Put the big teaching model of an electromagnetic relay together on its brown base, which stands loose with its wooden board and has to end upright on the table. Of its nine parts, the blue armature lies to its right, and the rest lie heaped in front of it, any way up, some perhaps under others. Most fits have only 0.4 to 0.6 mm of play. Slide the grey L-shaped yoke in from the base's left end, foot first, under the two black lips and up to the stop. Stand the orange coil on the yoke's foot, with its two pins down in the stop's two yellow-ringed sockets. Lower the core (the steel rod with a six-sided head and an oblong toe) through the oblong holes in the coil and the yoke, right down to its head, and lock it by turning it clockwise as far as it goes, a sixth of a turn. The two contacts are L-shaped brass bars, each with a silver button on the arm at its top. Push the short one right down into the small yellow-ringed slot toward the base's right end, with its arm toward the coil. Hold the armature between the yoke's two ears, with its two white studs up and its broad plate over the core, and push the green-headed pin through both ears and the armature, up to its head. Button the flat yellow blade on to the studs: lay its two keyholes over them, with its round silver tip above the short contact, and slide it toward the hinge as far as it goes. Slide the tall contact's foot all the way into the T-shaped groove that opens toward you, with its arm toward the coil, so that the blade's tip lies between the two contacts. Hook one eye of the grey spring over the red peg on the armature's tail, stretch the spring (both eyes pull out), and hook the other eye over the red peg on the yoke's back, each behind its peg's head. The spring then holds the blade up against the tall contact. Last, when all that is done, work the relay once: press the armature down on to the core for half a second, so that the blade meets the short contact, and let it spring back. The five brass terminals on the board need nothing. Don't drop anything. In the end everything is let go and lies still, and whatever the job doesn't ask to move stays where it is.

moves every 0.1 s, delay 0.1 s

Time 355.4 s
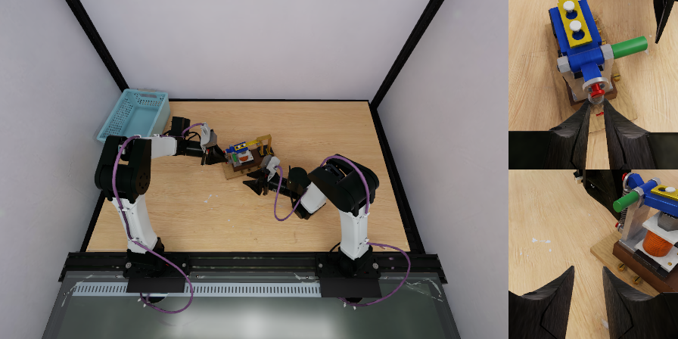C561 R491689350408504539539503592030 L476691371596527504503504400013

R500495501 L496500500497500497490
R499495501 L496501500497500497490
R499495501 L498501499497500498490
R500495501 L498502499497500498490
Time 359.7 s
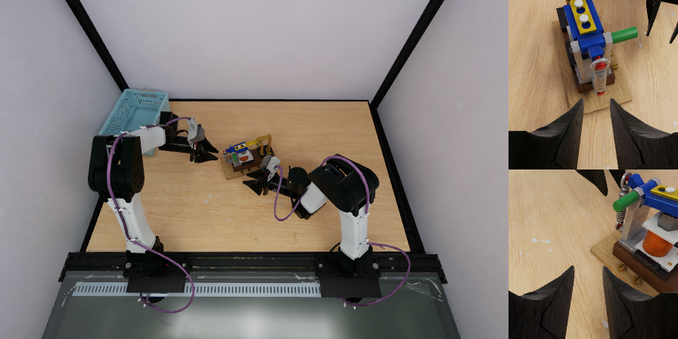C561 R491689350408504539539503592030 L467685372597526504503503400027

R499494501 L501505497497500499500
R499495501 L501506497497500500500
R499495501 L500507498
R499495501 L500506498
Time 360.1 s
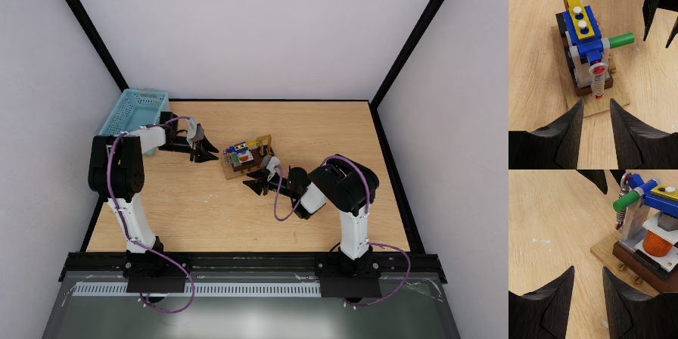C561 R491689350408504539539503592030 L467685371597524503502502400027

R499495501 L500505498
R499495501 L500503499
R499495501 L500502499
R499495501 L500502499
R499495501 L500502499
R499494501 L500502499
R499495501 L500502499
R499495501 L500502499
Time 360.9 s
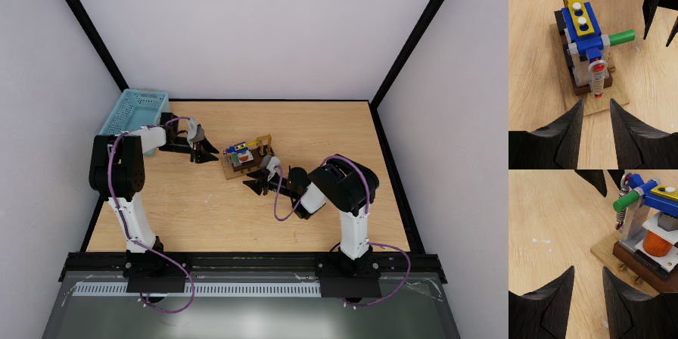C561 R491689350408504539539503592030 L467685371597524503503501400027

R499495501 L499502499
R499495501
R499494501
R499495501
R499495501 L497501503499499502500
R500495501 L495502505497497504500
R499495501 L488501514495493509500
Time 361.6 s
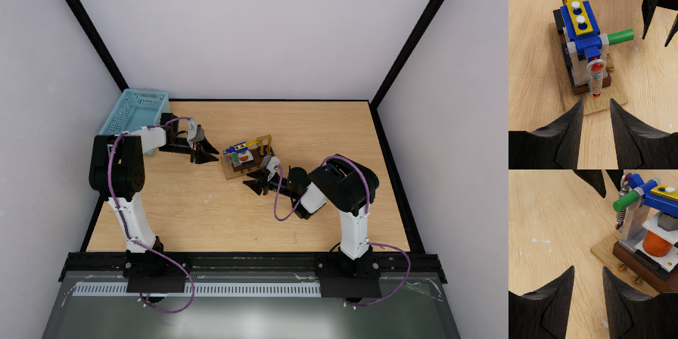C561 R491689350408504539539503592030 L467686371597524502503499400027

R499495501 L482499523494490515500
R499494501 L475488535495485520493
R500494501 L471477543496482524493
R500495501 L476464541497480526491
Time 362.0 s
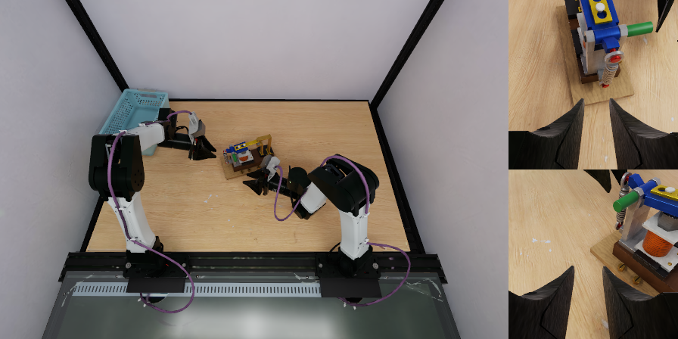C561 R491689350408504539539503592030 L464686376593535508511494401024

R500495501 L482453536498479527500
R500495501 L495440526499479527493
R500494501 L506429516501480526495
R500494501 L525430503502483525493
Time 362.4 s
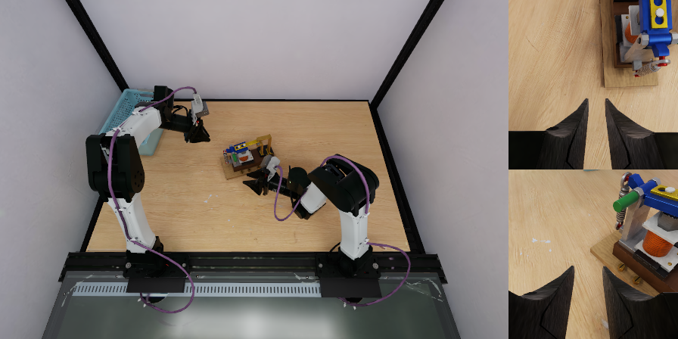C561 R491689350408504539539503592030 L459678386582553520527494404017

R500495501 L535437493501485524500
R500495501 L543462485498489522495
R499494501 L547482481495491522500
R500495501 L545508482493494521500
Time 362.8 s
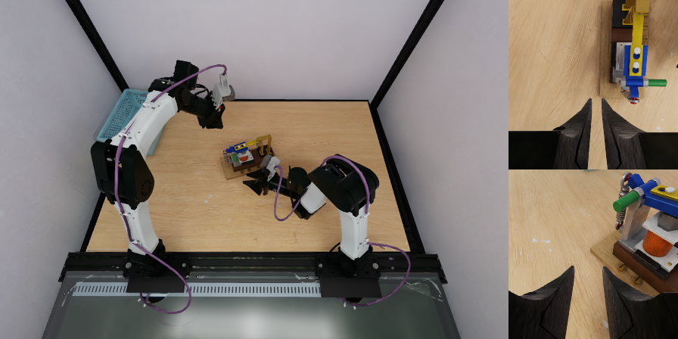C561 R491689350408504539539503592030 L476660385566570526534503406008

R499495501 L542529486491496521500
R499495501 L532539490492497518493
R499495501 L524536495495498514493
R500495501 L512520501500498509500
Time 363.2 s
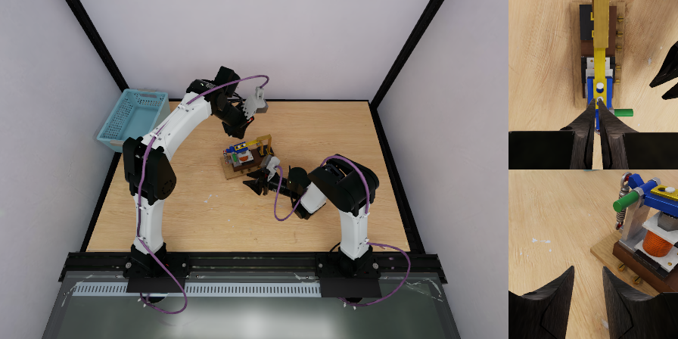C561 R491689350408504539539503592030 L492670377553584515531497405001

R499494501 L507505507504498504500
R499494501 L502495511506497502500
R499495501 L500493511506497501500
R500495500 L500493511506498501500
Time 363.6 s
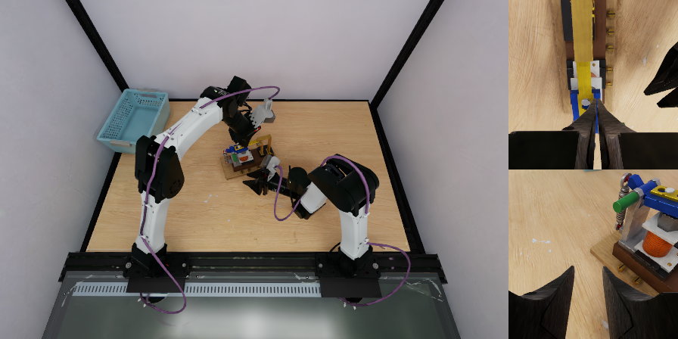C561 R491689350408504539539503592030 L494676375548587511531495405000

R500495500 L499492511506498501500
R500495500 L500492511506498501500
R500495500 L500492511506498500500
R500495500 L500492511506498500500
R500495500 L500492511506498500500
R500496500 L500493510506498500500
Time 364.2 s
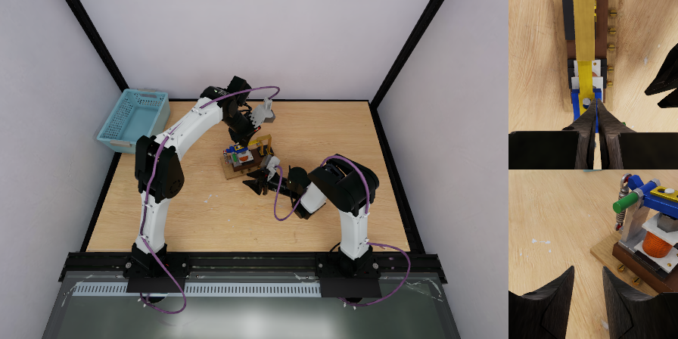C561 R491689350408503539539503592030 L494676375547587511532495405000

R500495500 L501493509505499500500
R500495500 L501493507504499499500
R500495500 L501493504
R500495500 L501494503
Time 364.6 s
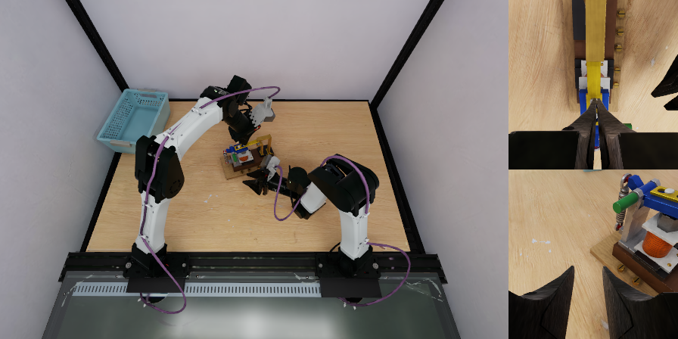C561 R491689350408503539539503592030 L494675377546587515533499406000

R500495500 L502494501
R500495500 L501495500
R500495500 L501495500
R500495500 L500496499
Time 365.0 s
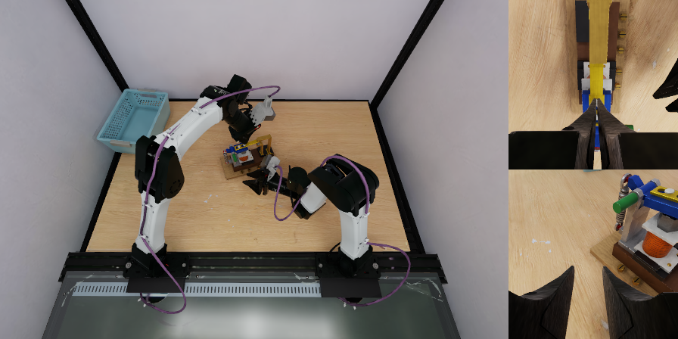C561 R491689350408503539539503592030 L494675378547587516533500406000

R500496500 L500497499
R500496500 L500497499
R500496500 L500497499
R500496500 L500497498
R500495500 L500498498
R500495500 L500498498
R500495500 L500498498
R500495500 L500498499
R500495500
R500495500
R499495501
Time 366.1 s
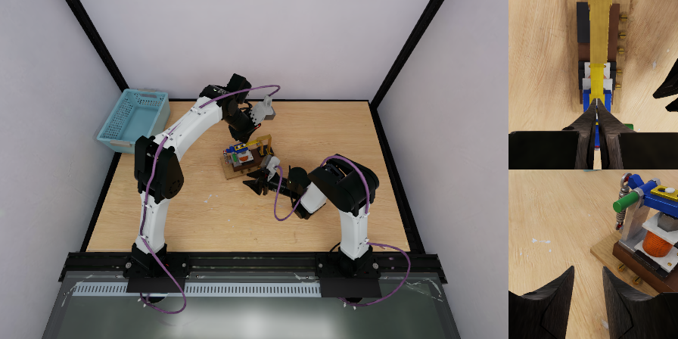C561 R491689350408504539539503592030 L494674378547586517533500406000

R499495501
R499495501 L500502499
R499495501 L500502500
R499495501 L500505500
R499495501 L500508500
R499495501 L501510499
R499495501 L501512499
R499495501 L500515499
R499495501 L500515499
R499495501 L500514500
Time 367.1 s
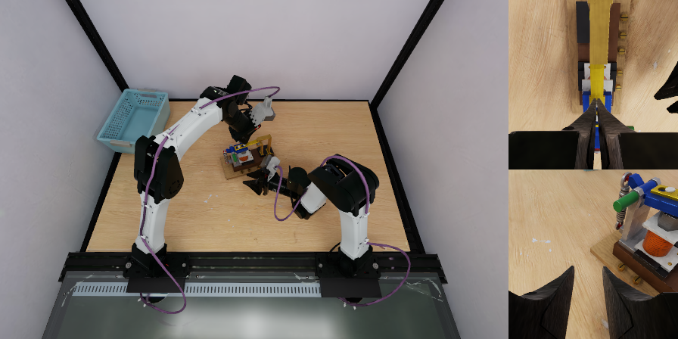C561 R491689350408504539539503592030 L494675378547586517533500406000

R499495501 L501513499
R499495501 L500513500
R499495501 L500513499
R499495501 L499513500
